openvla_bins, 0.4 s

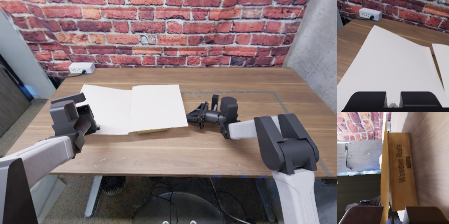R 63 29 723, -91 -19 36, 11 73 67, 2. L -292 46 664, -14 -33 93, 96 -26 5, 0. Camera 610, -1 -70 -72

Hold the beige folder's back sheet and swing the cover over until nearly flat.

128 128 128 128 128 128 0 126 134 134 127 132 127 0
